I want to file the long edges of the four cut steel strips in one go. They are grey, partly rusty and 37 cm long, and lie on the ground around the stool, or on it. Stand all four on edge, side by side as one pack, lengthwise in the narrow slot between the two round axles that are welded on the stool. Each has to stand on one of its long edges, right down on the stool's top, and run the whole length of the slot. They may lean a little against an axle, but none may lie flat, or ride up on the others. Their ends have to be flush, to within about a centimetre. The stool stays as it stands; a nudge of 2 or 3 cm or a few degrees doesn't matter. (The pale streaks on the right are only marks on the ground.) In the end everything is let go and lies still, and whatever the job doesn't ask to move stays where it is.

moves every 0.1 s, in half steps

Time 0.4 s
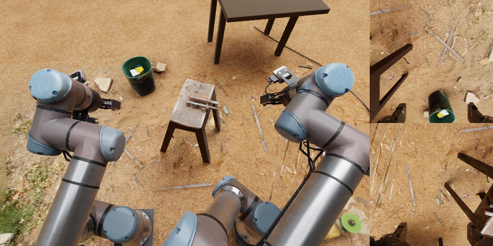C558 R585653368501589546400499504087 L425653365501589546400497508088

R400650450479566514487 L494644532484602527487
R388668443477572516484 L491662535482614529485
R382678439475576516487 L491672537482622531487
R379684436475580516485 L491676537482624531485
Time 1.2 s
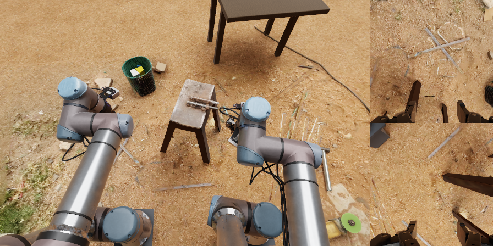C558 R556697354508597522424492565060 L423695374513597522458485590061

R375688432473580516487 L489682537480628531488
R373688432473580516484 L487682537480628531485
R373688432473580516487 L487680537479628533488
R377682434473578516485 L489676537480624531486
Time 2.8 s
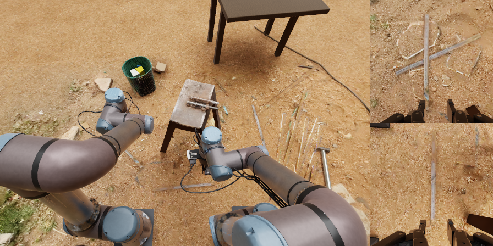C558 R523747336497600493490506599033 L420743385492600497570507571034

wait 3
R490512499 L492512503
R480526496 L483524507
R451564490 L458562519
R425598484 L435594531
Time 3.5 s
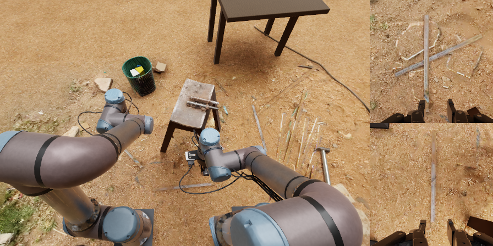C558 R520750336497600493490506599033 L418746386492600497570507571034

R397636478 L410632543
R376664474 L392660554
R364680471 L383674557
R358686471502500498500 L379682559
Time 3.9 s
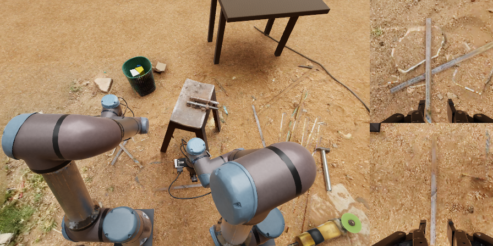C558 R508765334497600493490507599033 L409761391492600497570507571034

R370672472 L390666552
R384654473 L400650546
R411620479 L421616536
R433592485 L440588527
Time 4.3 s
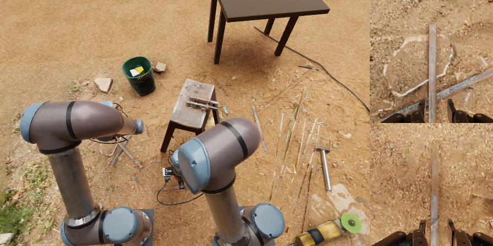C558 R492786330498600494490506599033 L395782398492600497570507571034

R459558491 L461556517
R476534494 L477532510
R488518499 L488516505
R494508500 L492506503
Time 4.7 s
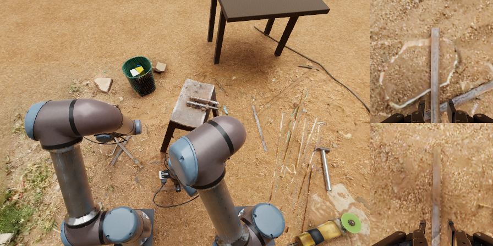C558 R488792329498600494490506599033 L392787399492600497570507571034

R496504502 L496502502
hold
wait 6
R502510498 L500512500
R502522498 L498522502
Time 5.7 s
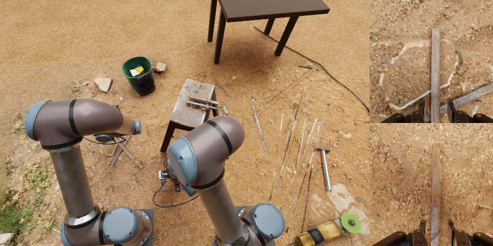C558 R488793329498600494490506599033 L391787399492600497570507571034

R502546498502500502500 L496548502
R500566498 L492572501500500502500
R500572498 L492578501
R498570498 L490578501
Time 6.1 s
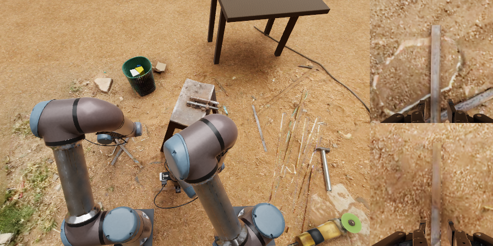C558 R488799329497600495490505599033 L390794400492600498570507571034

R498556498 L492562499
R498544498 L494548500
R498528498 L496532500
R498516498 L498520500
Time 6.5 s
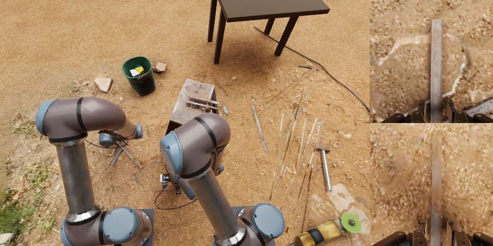C558 R488805329497600495490505599033 L390800400491600498570508571034

R498508498 L498512500
R500504500 L498506500
L498504500
hold
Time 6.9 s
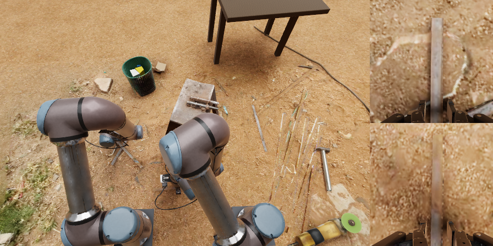C558 R488806329497600495490505599033 L390802400491600497570508571034

hold
hold
hold
R500500500500500500466 L500498500500500500466
R500500500500500500466 L500498500500500500466
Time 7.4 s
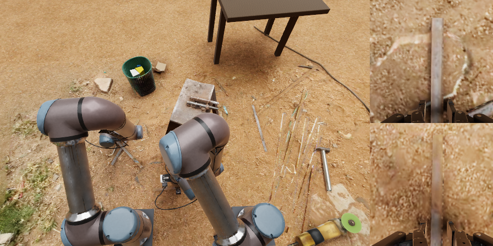C558 R488806329497600495490505599033 L389802400491600497570508571034

R500500500500500500466 L500498500500500500466
hold
R500500500500500500475 L500498500500500500475
R500500500500500500481 L500498500500500500481
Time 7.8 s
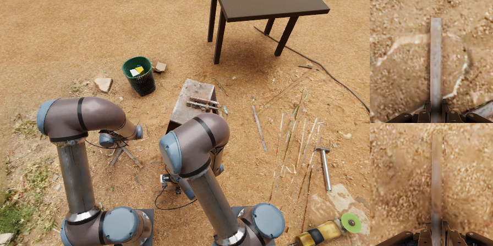C558 R488806329497600495490505599018 L389801399491600497570508571019

R500500500500500500481 L500498500500500500481
R500500500500500500481 L500500500500500500481
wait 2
R500484500
R500468500
R500438500
R500414500
R500392500500506500490
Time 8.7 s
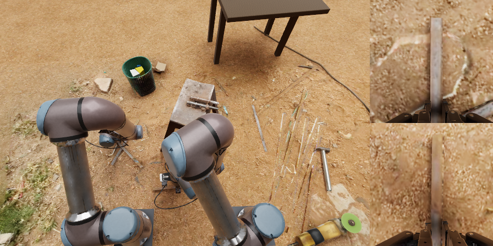C558 R488801329497600495490505599018 L389801400491600497570508571019

R502376500500510500490
R504344502500526500490
R506318502502538500490
R510292505502550500490
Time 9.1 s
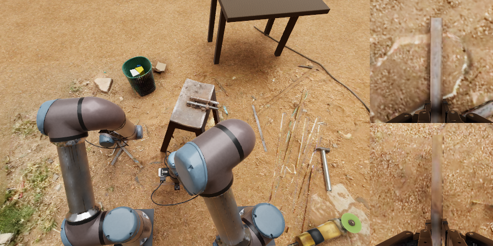C558 R488782330496600495499505600018 L389801400491600497570508571019

R512274505502556500490
R514264505502562498490
R514258505500564498490
R513254507502564498490
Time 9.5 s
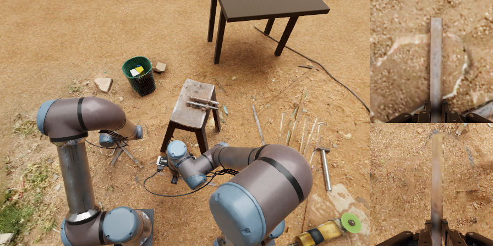C558 R489755331496600497523504597018 L389802399491600497570508571019

R514252505502564498490
R514252505502564498490
R514250505502566498490
R513252513502568500490
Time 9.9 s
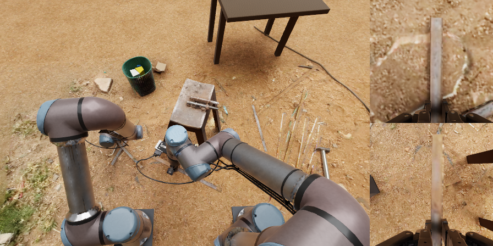C558 R490725332496600499548503588018 L389802399491600497570508571019

R514254521502570500490
R516266551502576500490
R516280577502582498490
R515320612502598498490
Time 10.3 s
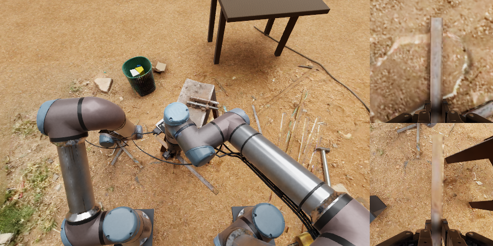C558 R491697337496600501573503569018 L389802399491600497570508571019

R516356636502612498490
R515406664502620498490
R514442682502624498490
R513478694502618498490
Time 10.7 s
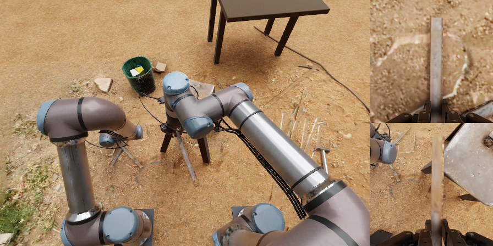C558 R492684353497600503594502533018 L389802399491600497570508571019

R512504702502614498490
R512516683500598498490
R509524667500586498488
R508522629500564498495
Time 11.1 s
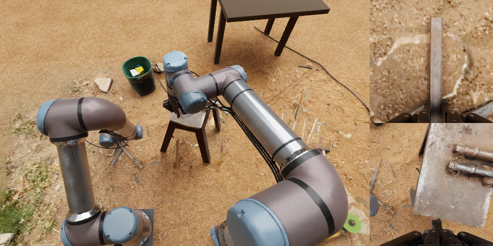C558 R494685378500600504599501485000 L389802399491600497570508571019

R507518597502548498500
R500500500500500500500
R500500500500500500500
R499498486500494500500
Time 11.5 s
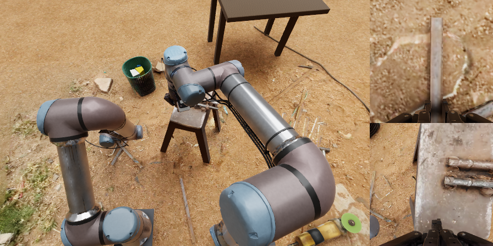C558 R494686384501600504597500475000 L389802399491600497570508571019

R499498492
R498500496
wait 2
R503498482500498500500
R507496466498496500500
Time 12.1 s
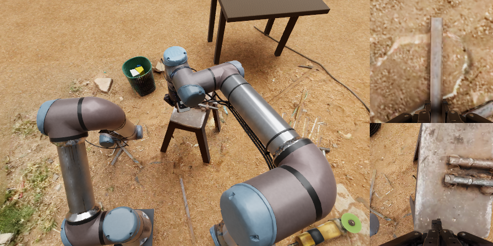C558 R494686383501600504597500476000 L389802399491600497570508571019

R516494423498490502514
R523490383496484502510
R531492338496478502521
R539494304494472502521
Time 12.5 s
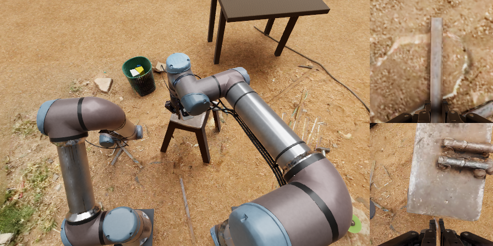C558 R497685371500600502598500481009 L389802399491600497570508571019

R544522289494466504527
R547550281494462504522
R545602307494462504518
R543644333494462504513
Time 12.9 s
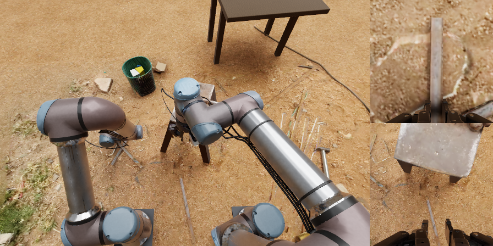C558 R502690346499600500600501495030 L389802399491600497570508571019

R535684380494464504506
R530712418494468504500
R526722448494470504500
R523726468494474504500
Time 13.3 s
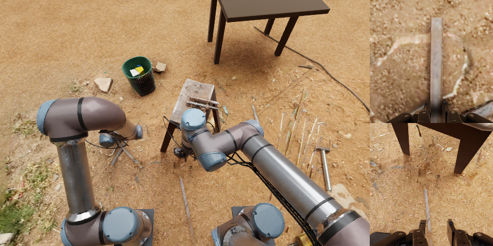C558 R506714334497600497600503510033 L389802399491600497570508571019

R520704479496476502500
R517682485496480502500
R513640489498484502500
R511604491498488502500
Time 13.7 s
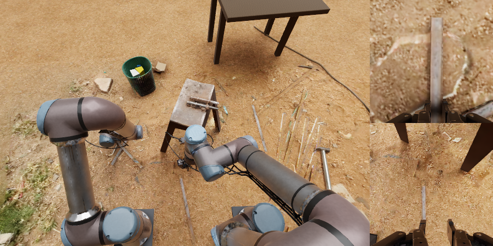C558 R508736333497600495598504518033 L389802399491600497570508571019

R506566494498492500500
R504540496
R502520498
R502510498
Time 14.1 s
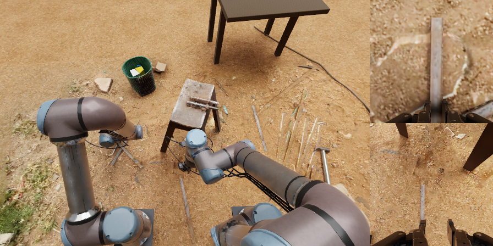C558 R508742332497600494598504521033 L389802399491600497570508571019

R502506500
hold
hold
hold
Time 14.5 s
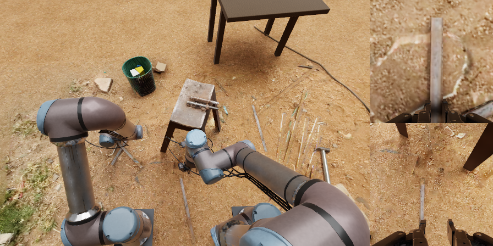C558 R508743332497600494598504521033 L389802399491600497570508571019

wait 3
R496512494
R495526488
R487566467
R480604450
R473646430500498502500
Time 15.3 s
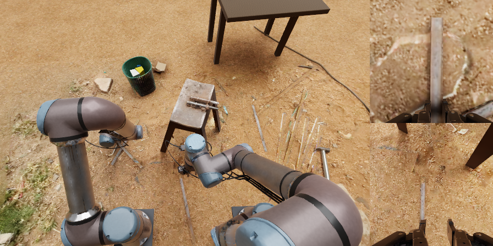C558 R507750329497600494598504521033 L389801399491600497570508571019

R468676415
R465690407
R465696403
R469678411
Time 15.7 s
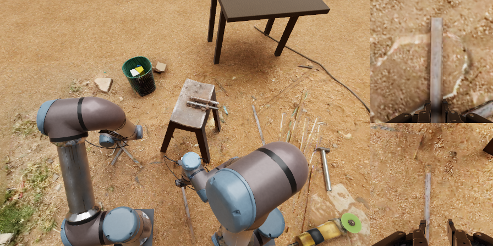C558 R503769321497600494598504521033 L389801399491600497570508571019

R474658420500498502500
R481622436
R486592451
R491558467
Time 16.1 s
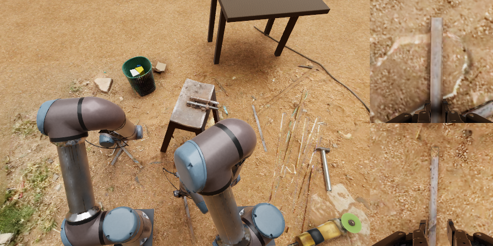C558 R501787312496600494597505522033 L389801399491600497570508571019

R494534479
R495518488
R496508494
R498504496
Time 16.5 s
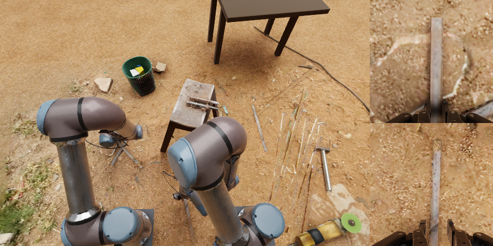C558 R500791310496600494597505522033 L389801399491600497570508571019

hold
hold
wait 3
R498510502
R498522502
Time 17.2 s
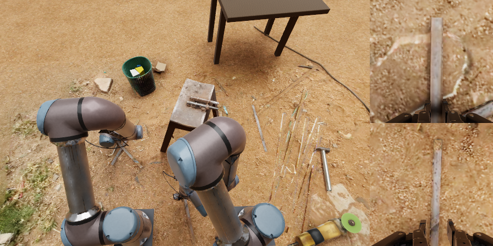C558 R500792309496600494597505522033 L389801399491600497570508571019

R494548502500504500500
R494570500
R494576498
R494576498
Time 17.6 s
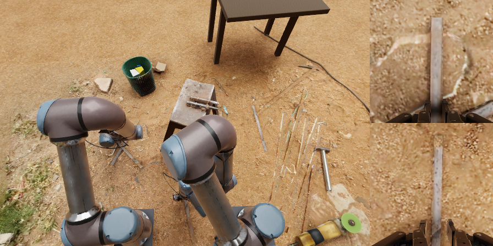C558 R499797310496600494598505521033 L389801399491600497570508571019

R496560498
R498546498
R498530498
R500518498
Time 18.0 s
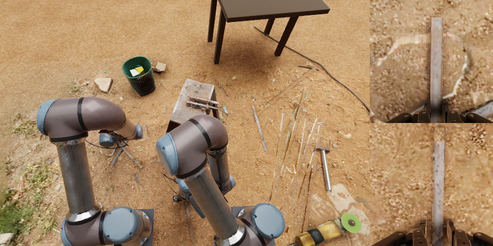C558 R499804309496600494598505521033 L389801399491600497570508571019

R500510498
R500506500
hold
hold
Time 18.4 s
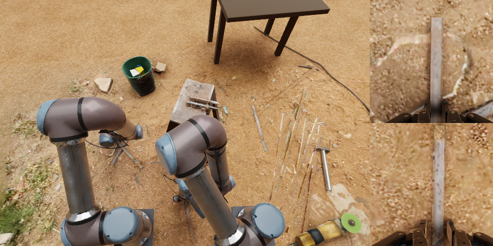C558 R499805309496600494598505521033 L389801399491600497570508571019

hold
hold
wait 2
R500500500500500500466
R500498500500500500466
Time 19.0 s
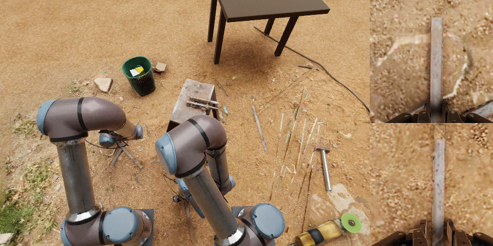C558 R499806309496600494598505521033 L389801399491600497570508571019

R500498500500500500466
hold
R500500500500500500476
R500500500500500500481
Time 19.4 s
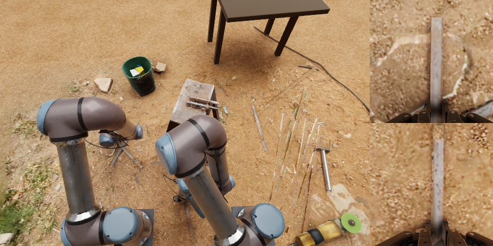C558 R499805309496600494598505521018 L389801400491600497570508571019

R500500500500500500481
R500500500500500500481
R500486500
R500472502
R500446504
R500426506
R500426506
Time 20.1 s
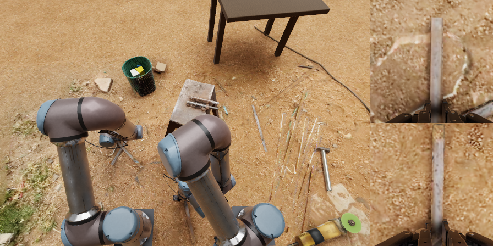C558 R498800310496600494598505521018 L389801400491600497570508571019

R500432504
R500454502
R502470502
R502484502
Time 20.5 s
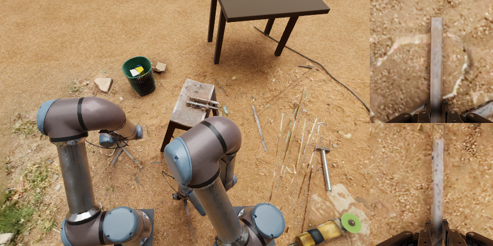C558 R498794310496600494598505521018 L389801400491600497570508571019

R502492500
hold
hold
hold
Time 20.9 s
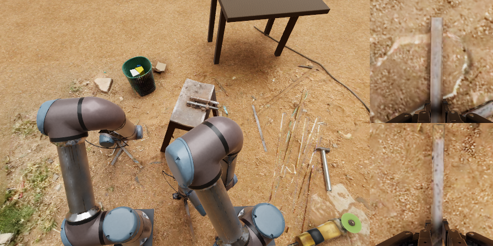C558 R499793310496600494598505521018 L389801400491600497570508571019

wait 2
R500490502
R500478502
R498442504500504500490
R498412504
R498366506502508500490
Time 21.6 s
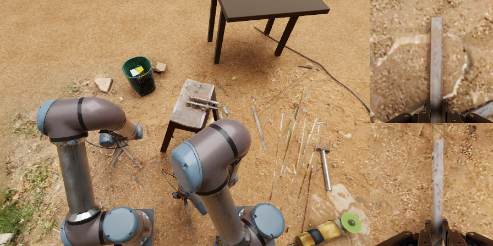C558 R498787310496600494598505520018 L389801400491600497570508571019

R498332506502510498490
R498304506502510498490
R498288506502510498490
R496278506502510498490
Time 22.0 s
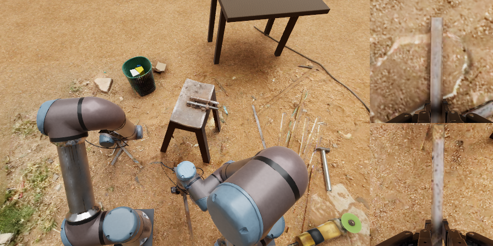C558 R498765312496600495599505516018 L389801400491600497570508571019

R498272506502510500490
R498268504502510500490
R498266504502512500490
R500266504502512498490
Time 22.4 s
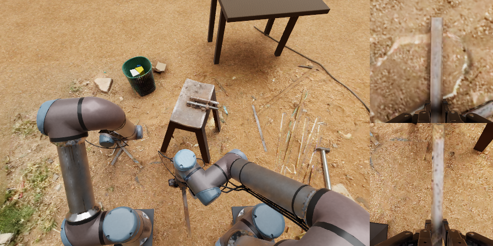C558 R497738313496600496599504511018 L389801400491600497570508571019

R500266506502512498490
R500266506502512498490
R498266506502510498490
R497268516502512498490
